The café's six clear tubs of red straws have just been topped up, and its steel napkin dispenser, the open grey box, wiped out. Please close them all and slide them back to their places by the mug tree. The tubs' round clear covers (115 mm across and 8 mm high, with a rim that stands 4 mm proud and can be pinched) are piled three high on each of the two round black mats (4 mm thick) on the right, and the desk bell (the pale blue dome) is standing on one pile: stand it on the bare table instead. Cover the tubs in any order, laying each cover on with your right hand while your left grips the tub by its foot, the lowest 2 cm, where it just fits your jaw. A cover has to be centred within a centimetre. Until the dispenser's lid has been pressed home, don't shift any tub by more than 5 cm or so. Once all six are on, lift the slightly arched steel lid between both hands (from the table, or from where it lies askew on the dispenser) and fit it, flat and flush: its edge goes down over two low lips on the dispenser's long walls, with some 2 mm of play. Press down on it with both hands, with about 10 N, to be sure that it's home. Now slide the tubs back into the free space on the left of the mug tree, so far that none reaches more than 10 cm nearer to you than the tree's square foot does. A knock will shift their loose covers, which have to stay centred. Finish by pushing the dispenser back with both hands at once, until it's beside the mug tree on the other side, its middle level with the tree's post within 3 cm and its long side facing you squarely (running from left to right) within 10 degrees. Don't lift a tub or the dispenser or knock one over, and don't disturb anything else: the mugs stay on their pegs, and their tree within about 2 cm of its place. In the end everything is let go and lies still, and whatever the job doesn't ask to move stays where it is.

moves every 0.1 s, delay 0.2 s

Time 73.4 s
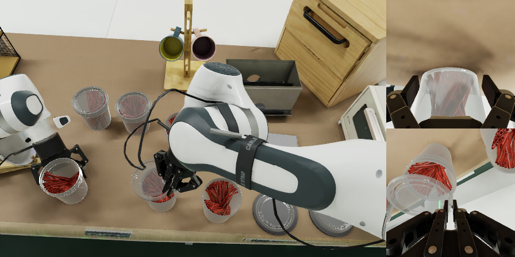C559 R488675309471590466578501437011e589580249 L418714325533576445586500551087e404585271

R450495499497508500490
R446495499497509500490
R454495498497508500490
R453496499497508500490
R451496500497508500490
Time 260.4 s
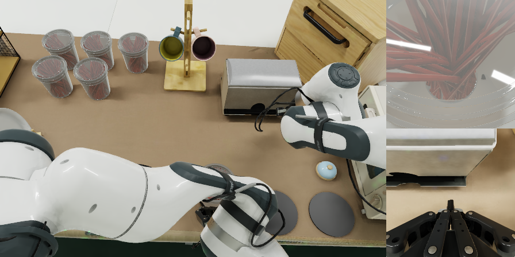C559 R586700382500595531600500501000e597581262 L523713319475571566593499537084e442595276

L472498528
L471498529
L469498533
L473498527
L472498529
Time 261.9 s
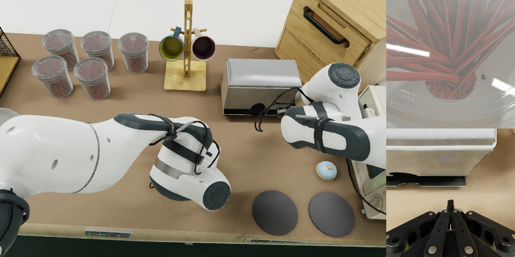C559 R586700382500595531600500501000e597581262 L497714357475571566593499537084e428590278

L475497528
L475498529
L475500531
L473501535
L478501530
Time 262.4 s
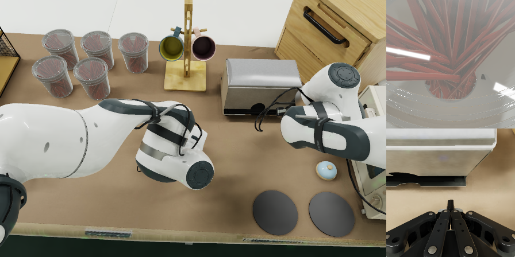C559 R586700382500595531600500501000e597581262 L488714369475571566593499537084e425590280

L479502532
L479503535
L477503540
L482504535
L482504537
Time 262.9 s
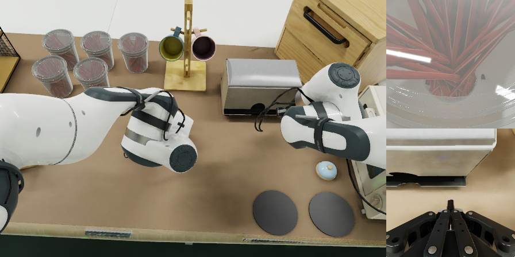C559 R586700382500595531600500501000e597581262 L478714380475570566593499536084e423591283

L481504539
L479504543
L483504537
L482504539
L481504540
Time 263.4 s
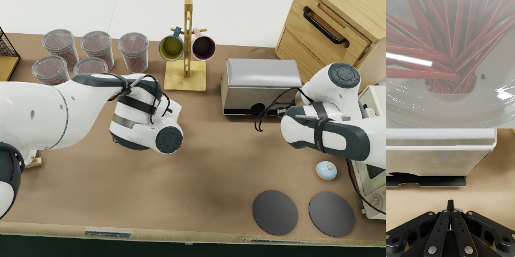C559 R586700382500595531600500501000e597581262 L469714392474570566593500536084e420592288

L480504541
L482503538
L485503534
L489503530
L492503526
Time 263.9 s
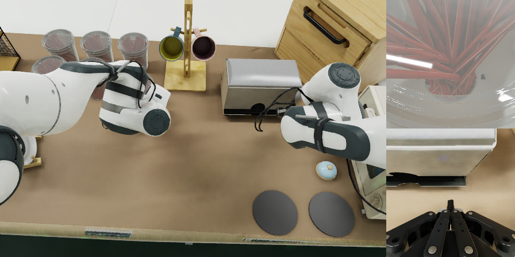C559 R586700382500595531600500501000e597581262 L462714403474571566593500536083e418595292

L494503523
L495503521
L495503519
L496503518
L496503517
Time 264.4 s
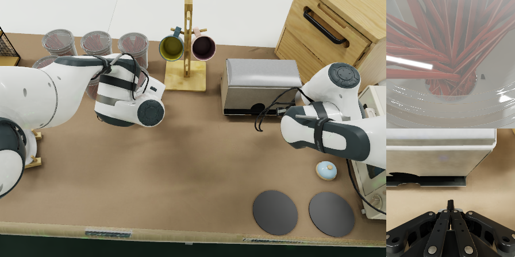C559 R586700382500595531600500501000e597581262 L457714410474571566593500536083e416597296

L496502517
L497502515
L498502514
L499501512
L500501511
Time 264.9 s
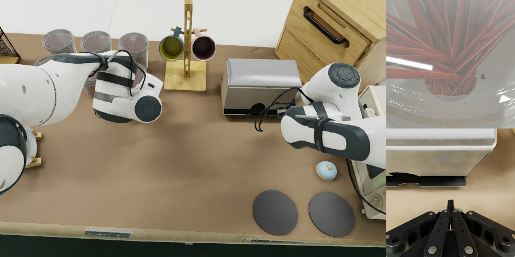C559 R586700382500595531600500501000e597581262 L456714413474571566593500536083e416598297

L500501510
L501501509
L501501509
L501501509
L501501508
L501502505
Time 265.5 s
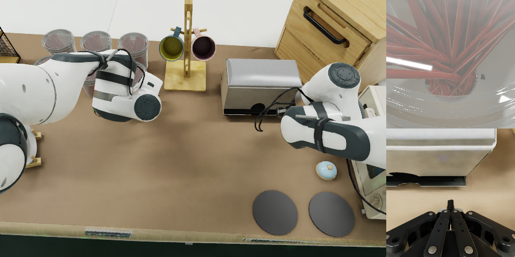C559 R586700382500595531600500501000e597581262 L455714414475571566593500536083e415598298

L501502502
hold
L500502498
L500502498
L500502498
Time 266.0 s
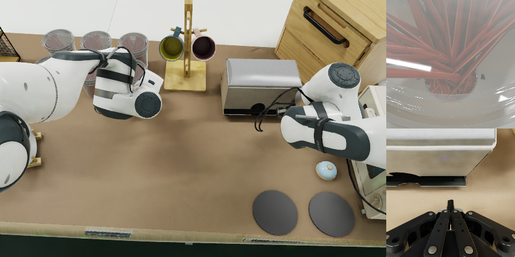C559 R586700382500595531600500501000e597581262 L456714417475570566594501535083e416599299

L500501497499499500514
L500500497499499500505
L500500497499499500505
L500500498
L501495497
L501491497
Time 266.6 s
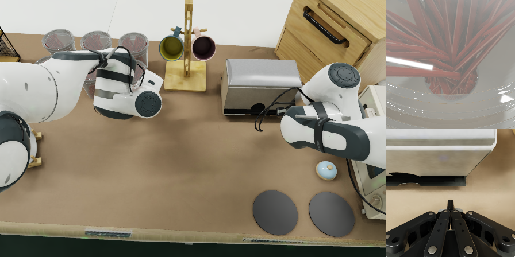C559 R586700382500595531600500501000e597581262 L455715416475572565593501536087e416599299

L503485494
L504481491
L506473486
L507466481
L506456476
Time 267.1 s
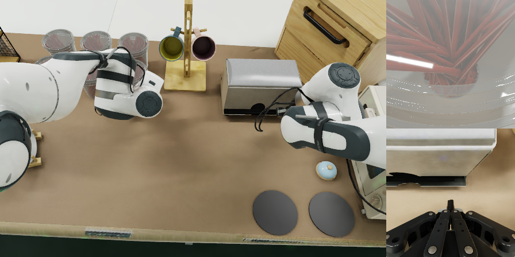C559 R586700382500595531600500501000e597581262 L456716415475572564593501536087e416599300

L505449472502500502500
L503439471502500503500
L501433469502499503500
L502432470503499503500
L502434469503500504500
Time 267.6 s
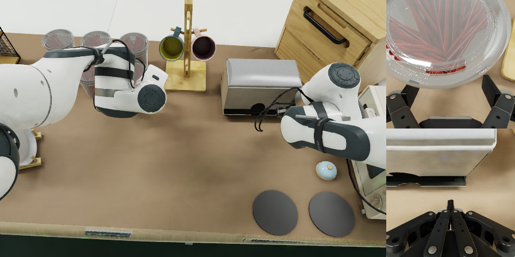C559 R586700382500595531600500501000e597581262 L461703411477573564594499535087e416594291

L506445470503501504460
L509455471502502504460
L515470473502503505460
L520481476502504505460
L528492477503506504460
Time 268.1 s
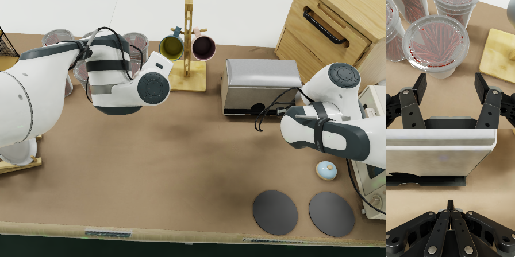C559 R586700382500595531600500501000e597581262 L467684404480572566595498531063e416587278

L533498478503507504460
L536500480504508504471
L528499485504506504486
L530501487504506503500
L532502488505506502500
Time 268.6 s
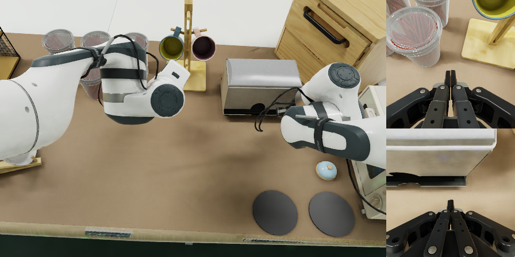C559 R586700382500595531600500501000e597581262 L479683398485571568598500522003e417587275

L538503488505507501500
L532501491505505501500
L536500493505506500500
L538499494506507500500
L543500493506508500500
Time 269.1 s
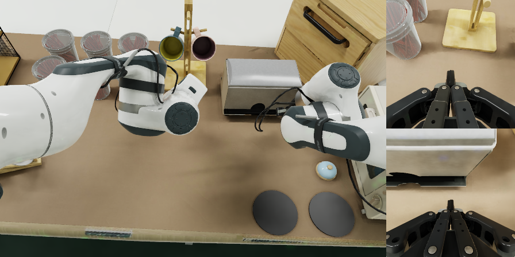C559 R586700382500595531600500501000e597581262 L493686391491570571599501511000e420588277

L536499495506506500500
L538500494505506499500
L540500495505507499500
L544500494506508499500
L537499496506506499500
